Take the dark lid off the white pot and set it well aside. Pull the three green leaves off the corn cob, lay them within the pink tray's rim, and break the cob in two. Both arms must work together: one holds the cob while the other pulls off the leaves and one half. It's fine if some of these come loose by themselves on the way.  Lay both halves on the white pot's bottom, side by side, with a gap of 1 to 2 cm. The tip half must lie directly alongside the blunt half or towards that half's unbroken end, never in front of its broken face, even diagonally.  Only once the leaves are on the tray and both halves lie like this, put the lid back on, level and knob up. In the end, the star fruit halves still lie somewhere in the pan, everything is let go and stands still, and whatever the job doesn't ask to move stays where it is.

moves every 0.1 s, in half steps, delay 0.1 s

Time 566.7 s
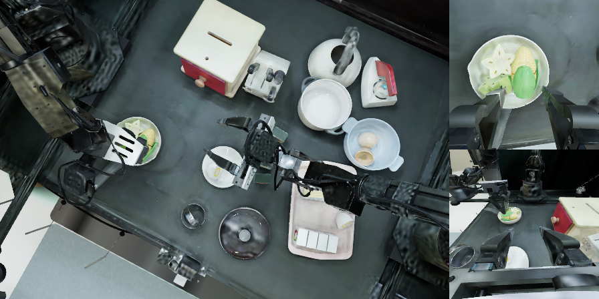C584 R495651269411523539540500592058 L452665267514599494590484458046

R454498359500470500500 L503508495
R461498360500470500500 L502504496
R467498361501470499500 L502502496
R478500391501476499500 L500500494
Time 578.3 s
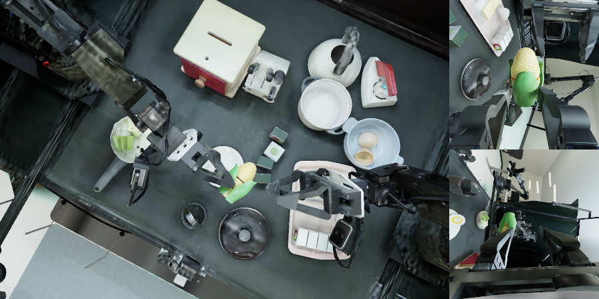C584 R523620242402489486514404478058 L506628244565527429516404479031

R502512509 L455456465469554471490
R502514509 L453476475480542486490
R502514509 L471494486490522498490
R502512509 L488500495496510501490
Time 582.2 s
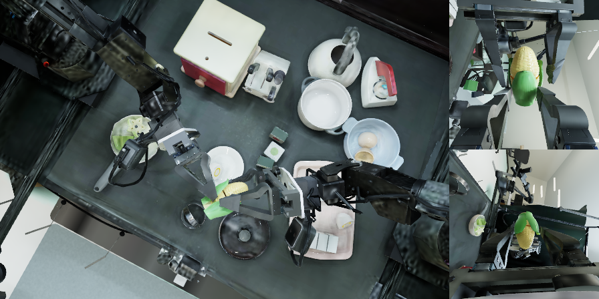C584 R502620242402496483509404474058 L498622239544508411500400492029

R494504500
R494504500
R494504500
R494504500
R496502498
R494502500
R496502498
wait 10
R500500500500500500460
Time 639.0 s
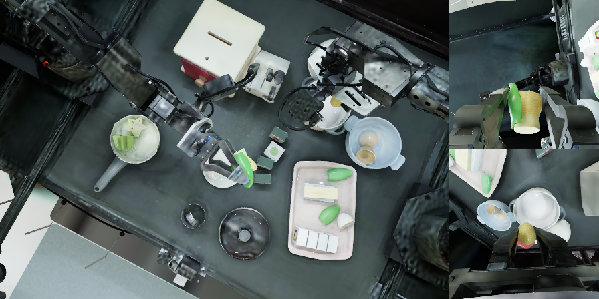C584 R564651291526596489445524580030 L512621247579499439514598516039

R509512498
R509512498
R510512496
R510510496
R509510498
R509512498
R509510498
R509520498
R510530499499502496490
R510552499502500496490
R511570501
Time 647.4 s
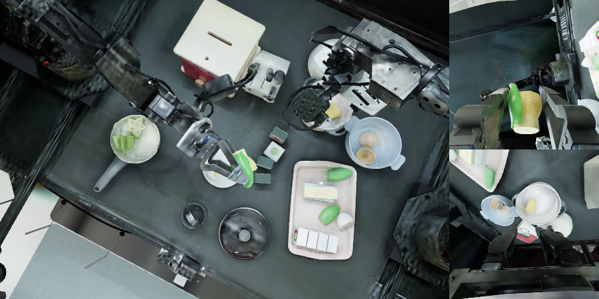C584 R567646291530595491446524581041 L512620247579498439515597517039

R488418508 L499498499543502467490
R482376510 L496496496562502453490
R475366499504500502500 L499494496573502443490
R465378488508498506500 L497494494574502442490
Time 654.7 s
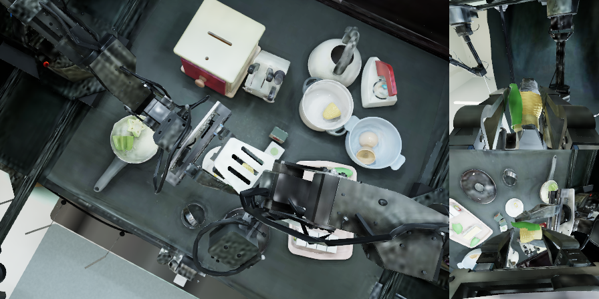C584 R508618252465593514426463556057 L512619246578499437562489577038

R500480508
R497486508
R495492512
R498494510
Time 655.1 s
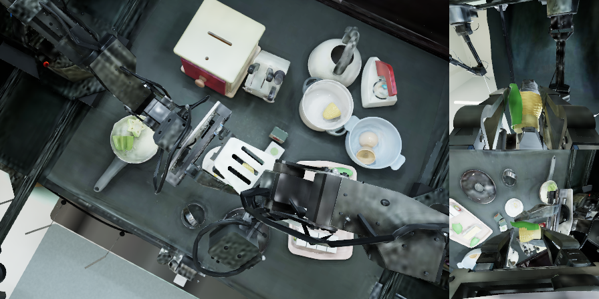C584 R507618252464592514426463556057 L512619246578499437562489577038

R501496510
R502496509
R502496509
R505496509
R505496509
R502496509
R504494507
R504494510
R504494507
R504494510
R504494510
R504494510
R504494507
R504496507
R503496506
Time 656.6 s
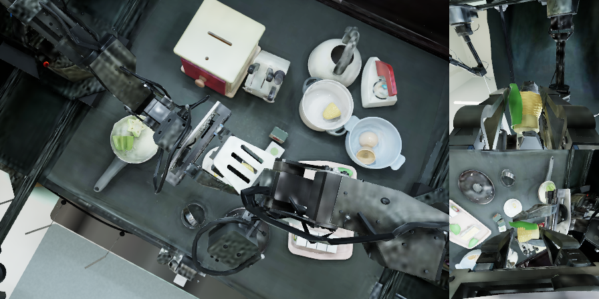C584 R507617252463592514426462556057 L512619246578499437562489577038

R501496504
R501494504
R501496504
R501494504
R504496504
R501496504
R501494504
R503494503
R501496501
R503494503
R501496501
R501494501
R501496501
R503496503
R500494503
R501494504
R503494503500500500460
R503496503500500500460
R500494503500502500460
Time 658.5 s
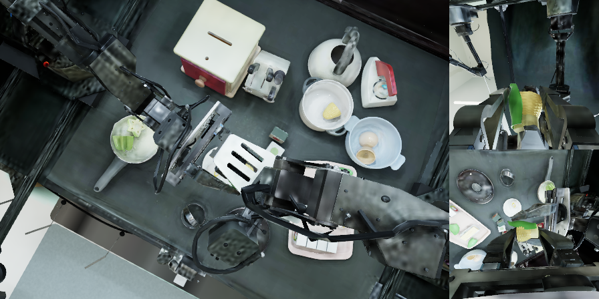C584 R507617253462591514427461556041 L512619246578499437562489578038

R504496499499502499463
R506498500499502499463
R504498499499500499463
R504496499
R504498499
R504498499
R504498499
R504498499
R504498499
R504496499
R504498499
R504498499
R504496499
R504496499
R504496499
R504496499
R504496499 L499502499501502501516
R504496499 L499502499501502501516
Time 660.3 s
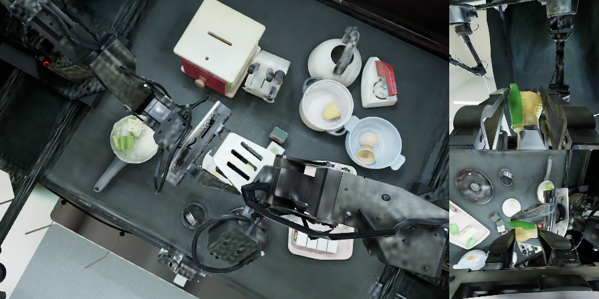C584 R507617253462591514427461556038 L512619246578499437562489577040

R504496499 L499502499500500500513
R499494501
R497494503
R497494503 L504500504
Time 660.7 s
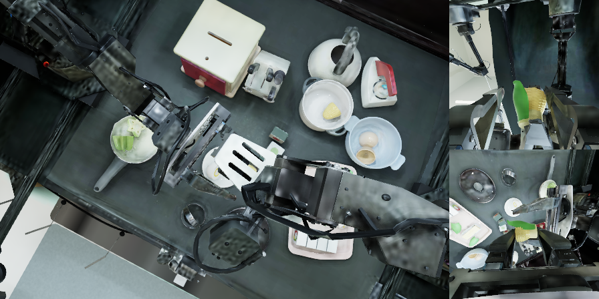C584 R508618253464592513426463556038 L512619245577499436563489577053

R496494501 L505502506
R497494503 L495500510
R499494501 L489500518
R497494503 L466498533
R497494503 L449496548
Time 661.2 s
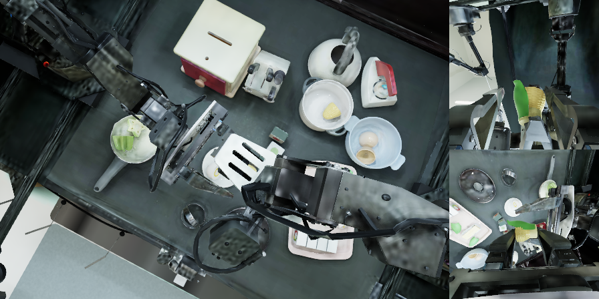C584 R508618253464592513426463556038 L510620247577500437563490577053

R501496501498512504490 L449496545510498491500
R503496500494524505490 L458500540524498482500
R512502495483552508490 L479504524547494466500
R520506493474574510490 L495504512564492454500
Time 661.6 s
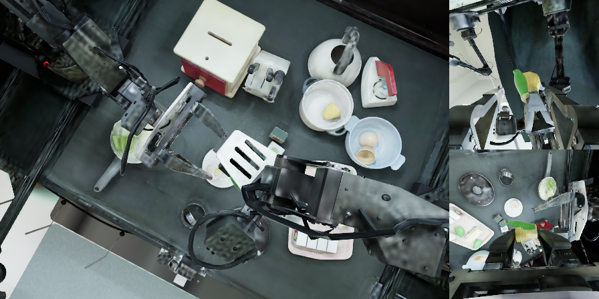C584 R508618253464592514434464566038 L502619254578499437561475576053

R523508490472586511490 L504504504572492452496
R523508490472588511490 L507504505574492450500
R522510489472588511490 L508506503576492451495
R521508484474586513490 L508506500578492452500
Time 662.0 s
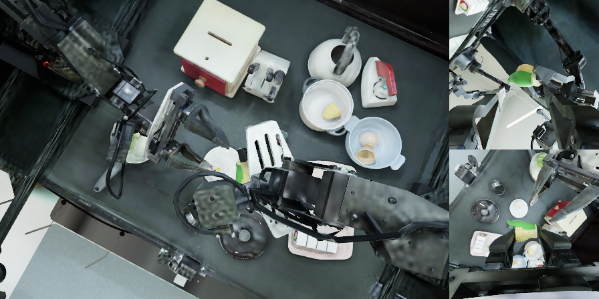C584 R513620252468593517491479597038 L501618255581500441536421549049

R519508483474586513490 L510508496575492455500
R521508484474586513490 L513508494572492457500
R515506487482564510490 L525506486554492468500
R509502489490542506490 L535504479538494480500
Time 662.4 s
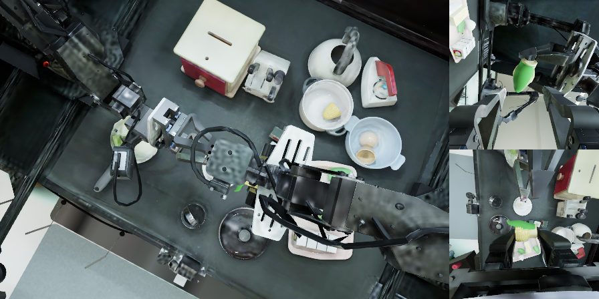C584 R516622250471594518545497589038 L503619255584503445508401508047

R503500492496518504490 L550504474518496490500
R502500493 L558506469506498497500
R500500494 L552506477
R500498494 L543502488
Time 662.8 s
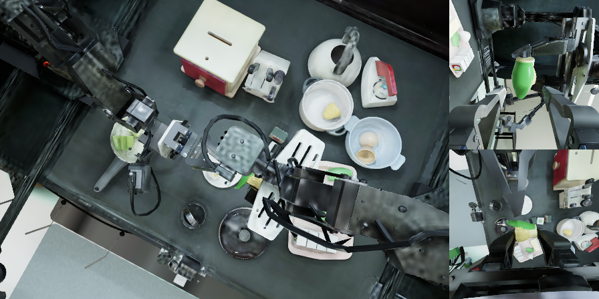C584 R517622250471594518553500585038 L508620250584503446503400499047

R500498494 L527502497
R499498496 L518504502
R499498496 L515502505
R497496494 L514502506
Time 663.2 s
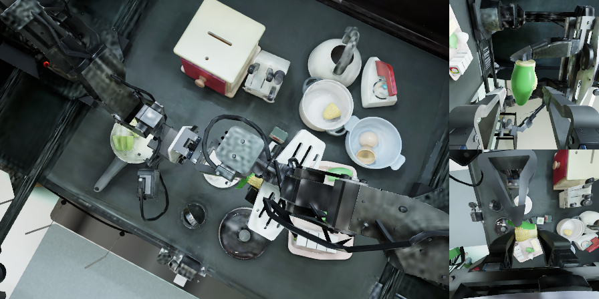C584 R517622249471594518552500585038 L511620248584503446503400499047

R499496496 L514502506
R497496494 L512502505
R497496494 L512502505
R497496494 L514500506
R499498496 L514502506
R499496496 L512502505
R499498496 L512502505
R499498496 L514502506
R499498496 L512502505
L514502506
L514502506
L512502505
L512502505
L512502505
L512502505
L512502505
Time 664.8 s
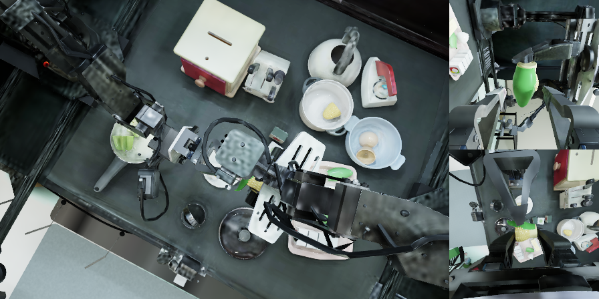C584 R517622249471594518552499585038 L511620248584503446503400499047

L511500503
L510500505
L504500502
hold
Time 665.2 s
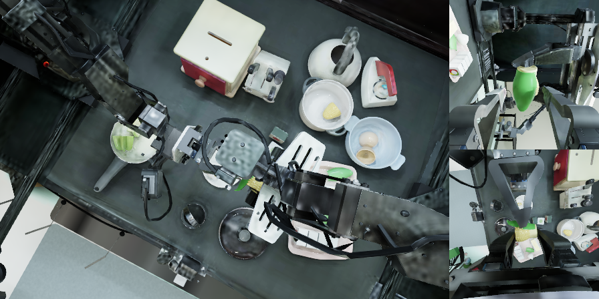C584 R517622249471594519552499585038 L512620248585503447503400499047

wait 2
L507500499
L510500496499504499500
L514500498
L516496497497506497500
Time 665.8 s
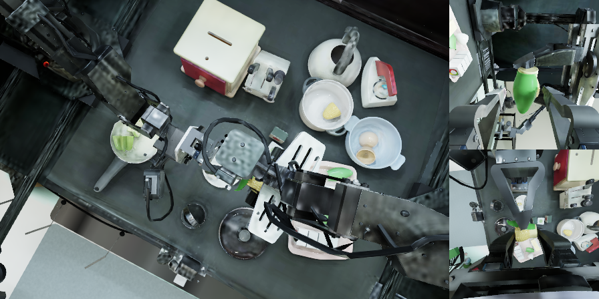C584 R517622249471594519552499585038 L514620248584503446503400500047

L510496496
L504498499
L500496497
hold
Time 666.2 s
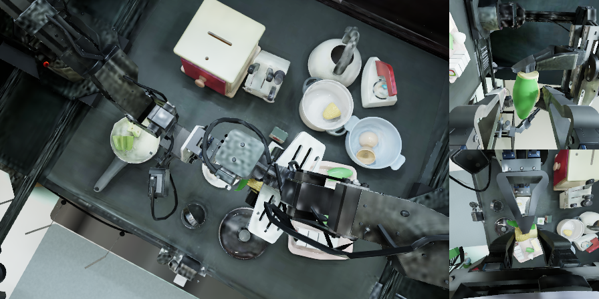C584 R517622249471594519552499585038 L515620248583502444503400501047

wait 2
L493496504
L487494509
L482490513
L478488517
L488490508
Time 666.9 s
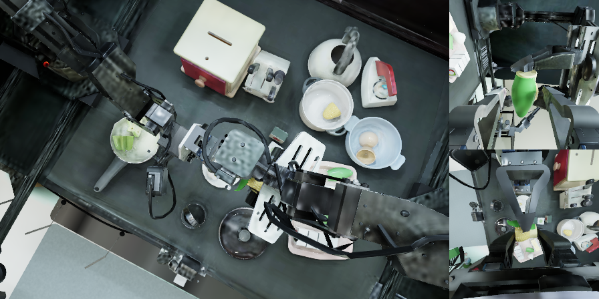C584 R517622249471594519552499585038 L514620249583501444502400501047

L500494500
L507498493
L513496491
L510500494
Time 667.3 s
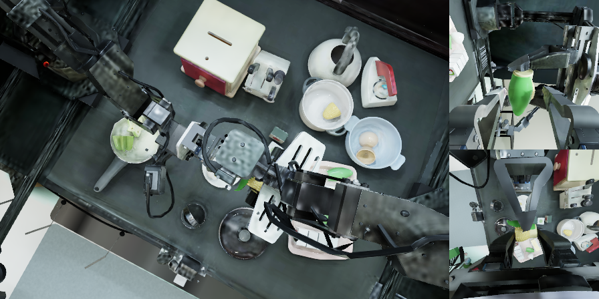C584 R517622249471594519552499585038 L514619248583501444502400501047

L504502499
hold
hold
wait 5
L500498500500498500460
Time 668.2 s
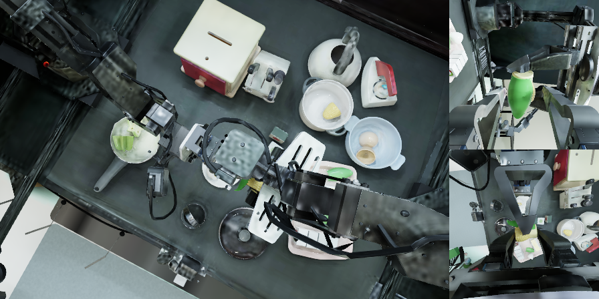C584 R517622249471594519552499585038 L515619248583501444502400501047

L500500500500498500460
R500504500 L499494499499500499466
R500504500 L500494500499500499467
R500504500 L499494499499500499467
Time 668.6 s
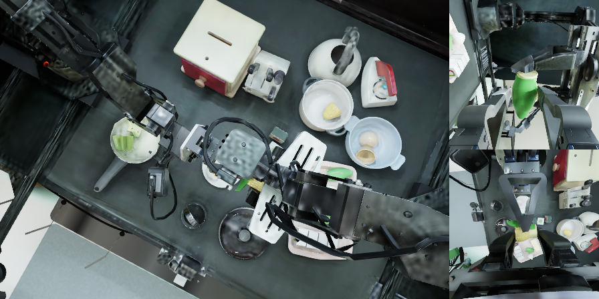C584 R517621249470594519552499585038 L515619248583502444503400501033

R500504500 L499494499499500499467
R500504500 L499494499
R500504500 L499494499
R500504500 L499494499
R500504500 L499494499
R500504500 L500494500
R500504500 L500494500
R500504500
R500504500 L500494500
L500496500
R500504500 L500496500
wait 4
L494496503
L491496505
L475496517
L460492527
R504498496 L453492531
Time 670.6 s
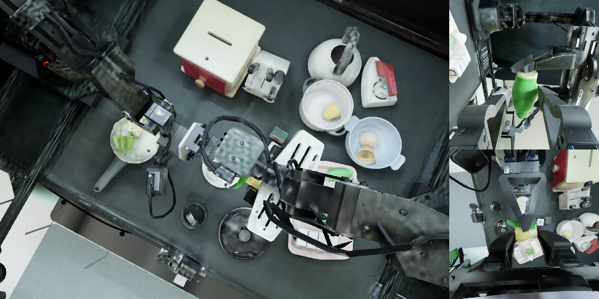C584 R516622250470593519553499585038 L513620250583502445503400501032

R503498492 L453490526
R506494516503502503490 L468510512
R512498535503504503490 L481514503505502503490
R537506580504510507490 L499520484505506509490
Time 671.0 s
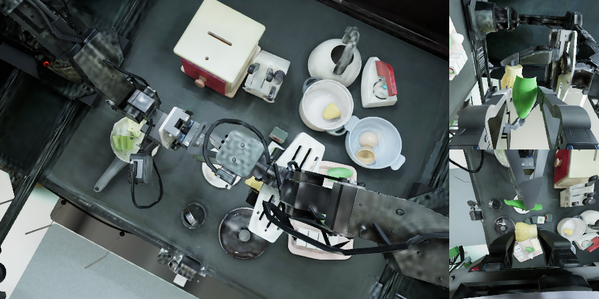C584 R518624249472594518552499585038 L508617254584499445501400503032

R560512621505518509490 L510526467506508516490
R580510641506524510490 L539538433505512533490
R588508638508524512490 L563550406507516547490
R598508625509522510490 L575558407511514554490
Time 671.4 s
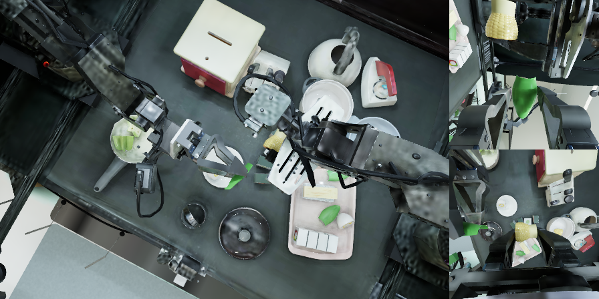C584 R530630270473594522561499579038 L514620243579511440516401502032

R602508618509522510490 L578558419515508553490
R609510607511524509490 L584560441520498555490
R613512600509524508490 L588558454524494557490
R595526579509520508490 L585558472526488562490
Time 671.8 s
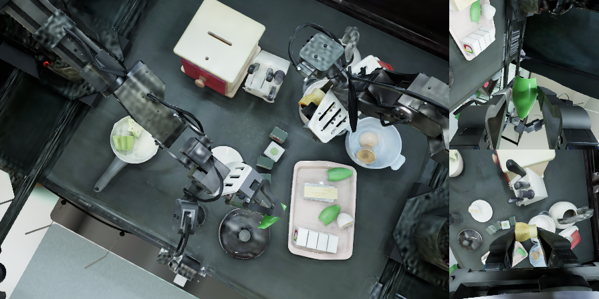C584 R546635286474592528570498572038 L526628231571537440543410495032

R577540562511518506490 L579554486529482565490
R545562538510510505490 L562546506532480566490
R523578523507504505490 L546538521533480564490
R512566513 L528536531529480560490
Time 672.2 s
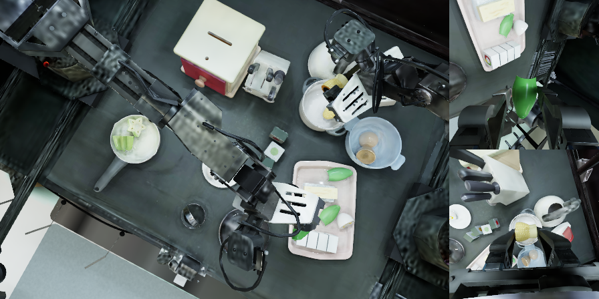C584 R558645295475591533576497565038 L540636228555570455575434488032

R509544510 L519536537528480555490
R505518512 L520558522520484541490
R505502512 L525582513515490529490
R502494511 L531604499508494515490
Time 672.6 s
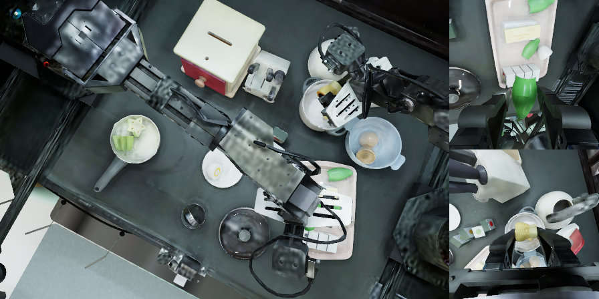C584 R559654295474591533576498565038 L545646231536589472591460491032

R504494510 L533614492504498507490
R505492512 L524598494
R504492510 L514574501
R504492510 L507540505
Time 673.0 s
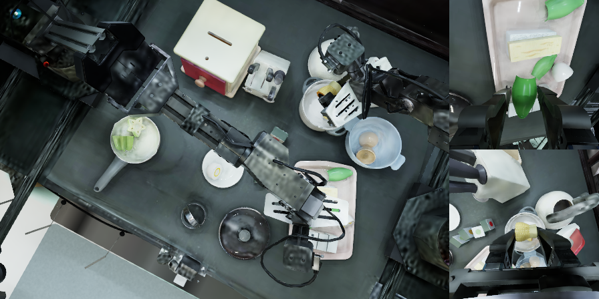C584 R559654295474591533576498565038 L550667229532591475593465492032

R504492510 L503522506
R504492510 L498510507
R502492511 L495508510
R502492511 L494502511
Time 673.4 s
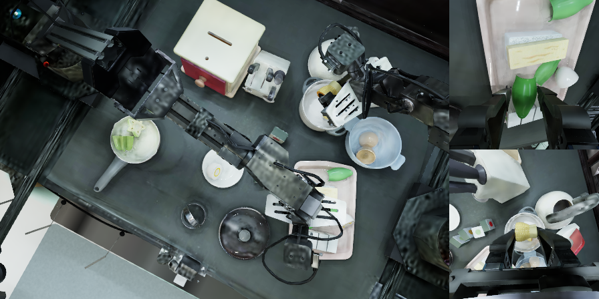C584 R559654295474591533576498565038 L551669229533591474593464492032

R501494507 L494502511
R500494506 L494500511
R500494506 L494500511
R501494504 L494500508
R500494506 L495500510
R500494506 L494500511
R501494504 L495500510
R501494504 L495500510
R503494506 L494500511
R501494504 L494500511
R501494504 L495500510
R501494504 L495500510
R500504506 L495500510503502503514
R500512506 L494500511503502503507
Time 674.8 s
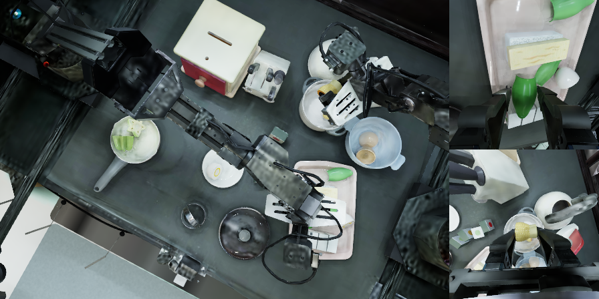C584 R559654296474590534576498565038 L551670229533591474593464492033

R498540504500502500490 L494490511503500503505
R497562503 L494480514
R497570500 L486446518
R495568497500502500490 L480412520
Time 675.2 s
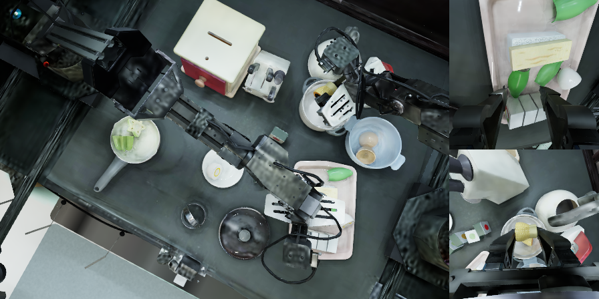C584 R559661296474590534577497564038 L550670229532591475593465492040

R493558498 L469366525
R491550502 L456342529
R492538500 L436344536500496503500
R493532498 L421354541498490504500
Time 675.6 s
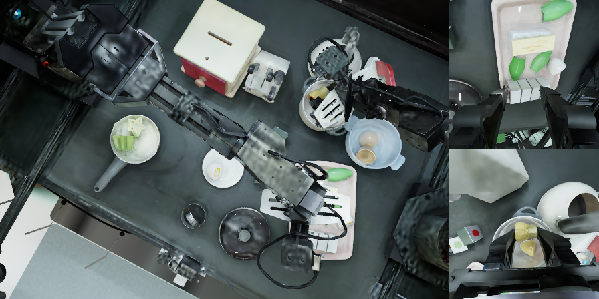C584 R559671297475590535578497563038 L545652233532592475594466493040

R492520497 L405382547497478511500
R493514495 L389408550495470515500
R495508494 L376430557496464520500
R495504494 L370444562496462520500
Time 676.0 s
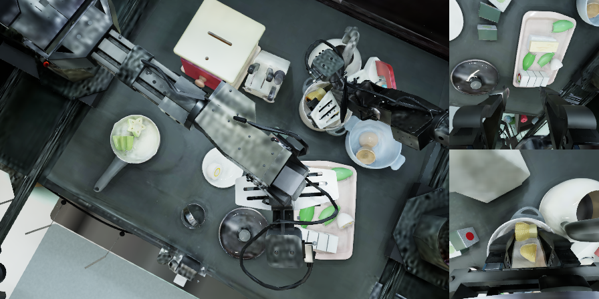C584 R558674298475590535578497563038 L528634242529593477596474514040

R495502494 L366458569497462521500
R495502494 L363466572497460521500
R493500495 L362478577499458520500
R495500494 L361488578499460520500
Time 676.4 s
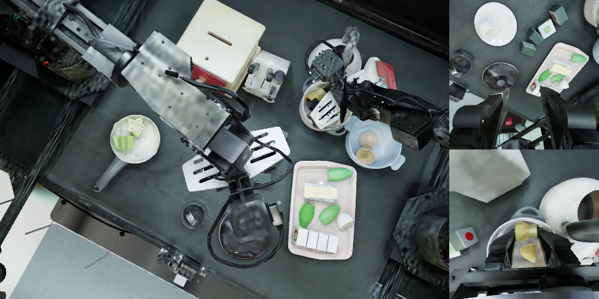C584 R558674298475590535578497563038 L510628252524595480591485538040

R495500494 L359500583502460520500
R496500496 L359510588502460520500
R495500494 L360522590503458521500
R495500494 L362530591505458520500
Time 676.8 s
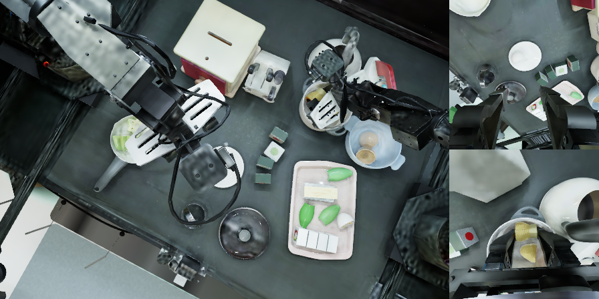C584 R558674298475590535578497563038 L487627266519597483577496563040

R495500494 L393530572506470516500
R495500494 L422526554505482512500
R496500496 L456520531505494509500
R496500496 L476514518507500507500
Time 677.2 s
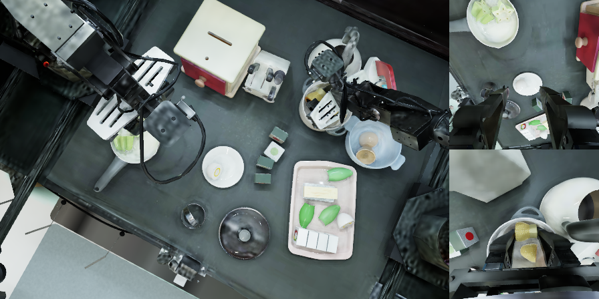C584 R558674298475590535578497563038 L471630277516598485564501577040

R495500497 L485512510508502506500
R496500498 L487512509507502505500
L487512509507502505500
L490510509507504505500
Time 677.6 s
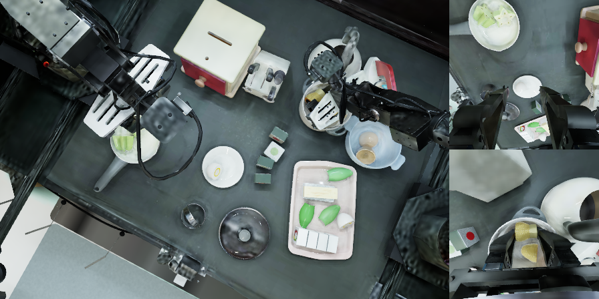C584 R558674297475590535577497563038 L470630277516598486563501578040

L488510508505504506500
L488510508505504506500
L490510509507504505500
L490510509507504505500
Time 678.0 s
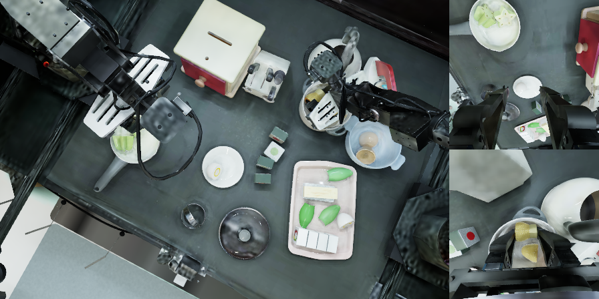C584 R558674297475590535577497563038 L470630277516598486563502578040

L490510509507504505500
L490510509507504505500
L490510509507504505500
L490510509507504505500
L490510509507504505500
L491508505504504504500
L494506503
L494506503
